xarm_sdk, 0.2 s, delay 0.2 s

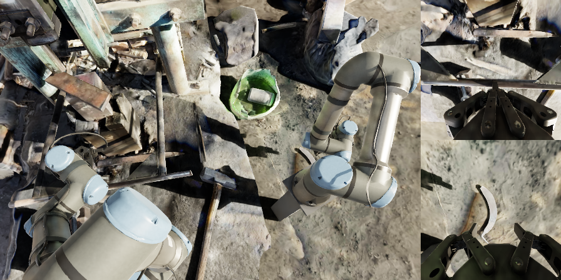R 141 -707 124, 0 0 -100, -27 -96 0, 87. L 404 375 499, 0 0 -100, -33 -94 0, 0. Camera -48 129 1520, 37 -21 -91, -49 -87 0
right.set_servo_cartesian([141.2, -706.9, 123.7, -179.9, -0.1, -15.5])
right.set_gripper_position(847)
left.set_servo_cartesian([403.8, 374.9, 499.3, -180.0, 0.1, -19.5])
left.set_gripper_position(2)

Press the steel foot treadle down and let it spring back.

right.set_servo_cartesian([141.4, -706.2, 123.7, -179.9, -0.1, -15.5])
right.set_gripper_position(850)
left.set_servo_cartesian([397.7, 374.2, 448.6, -180.1, 0.3, -19.4])
left.set_gripper_position(0)
